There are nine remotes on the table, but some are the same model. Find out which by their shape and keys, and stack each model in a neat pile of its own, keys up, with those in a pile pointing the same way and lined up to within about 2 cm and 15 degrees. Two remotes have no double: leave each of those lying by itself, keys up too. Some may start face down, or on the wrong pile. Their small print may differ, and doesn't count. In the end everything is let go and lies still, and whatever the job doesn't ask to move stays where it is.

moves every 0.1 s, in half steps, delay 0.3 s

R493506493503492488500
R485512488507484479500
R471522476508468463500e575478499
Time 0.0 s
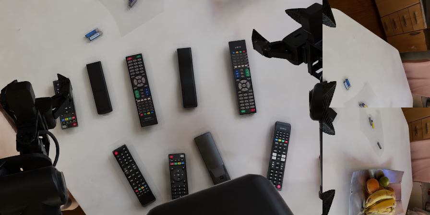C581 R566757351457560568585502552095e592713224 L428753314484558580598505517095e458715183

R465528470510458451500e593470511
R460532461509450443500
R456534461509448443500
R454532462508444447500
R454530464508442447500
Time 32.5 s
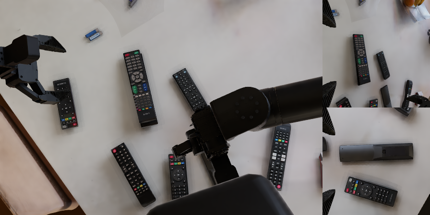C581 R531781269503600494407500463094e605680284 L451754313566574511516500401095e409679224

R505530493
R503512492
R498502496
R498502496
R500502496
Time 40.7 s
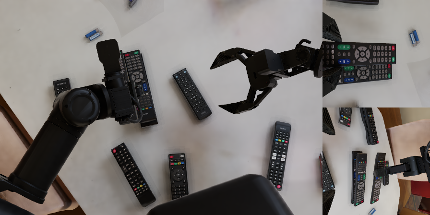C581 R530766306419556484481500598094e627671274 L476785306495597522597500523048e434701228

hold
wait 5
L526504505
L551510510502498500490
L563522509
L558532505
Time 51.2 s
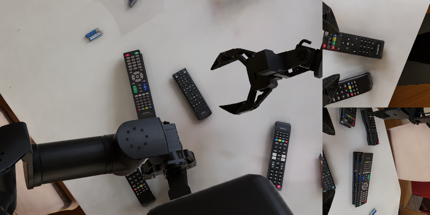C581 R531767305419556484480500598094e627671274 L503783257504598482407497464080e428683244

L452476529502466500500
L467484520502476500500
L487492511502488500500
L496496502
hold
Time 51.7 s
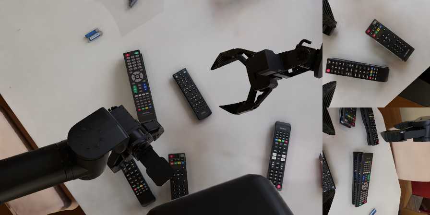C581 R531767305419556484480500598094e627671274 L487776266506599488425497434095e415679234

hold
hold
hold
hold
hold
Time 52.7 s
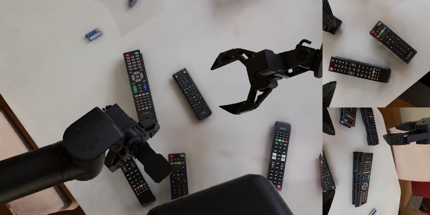C581 R531767305419556484480500598094e627671274 L486775267507599488428497431095e414679233

hold
hold
hold
hold
hold
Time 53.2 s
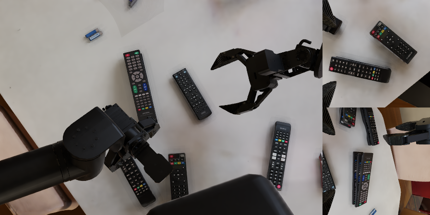C581 R531767305419556484480500598094e627671274 L486775267507599488428497431095e414679233

done
